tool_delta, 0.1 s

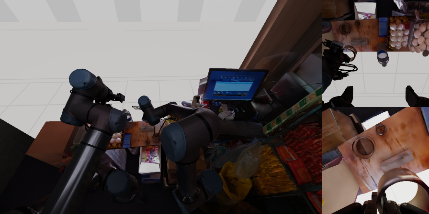R -58 894 619, 14 96 25, -92 4 39, 10. L -264 547 493, 1 88 48, -100 2 -2, 87. Camera 1161, 1 77 64, 100 -1 0

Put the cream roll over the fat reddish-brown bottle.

R447425409508492529490
